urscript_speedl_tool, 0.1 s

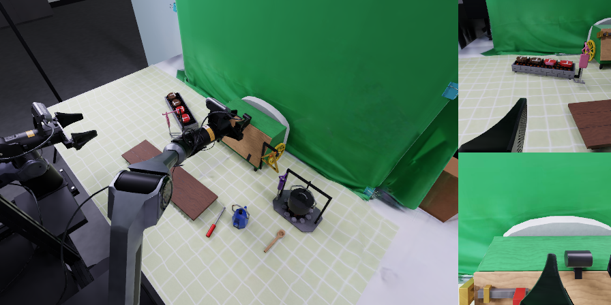R 40 523 613, 73 12 68, 68 0 -73, 52. L -461 531 583, 71 19 67, 68 3 -73, 100. Camera 698, 0 75 66, 100 0 0

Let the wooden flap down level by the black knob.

speedl(in_tool([0.001, -0.001, 0.028, 0.00, 0.00, 0.00]), a=5) # right
rq_move(121) # right
speedl(in_tool([0.000, 0.000, 0.000, 0.00, 0.00, 0.00]), a=5) # left
rq_move(0) # left
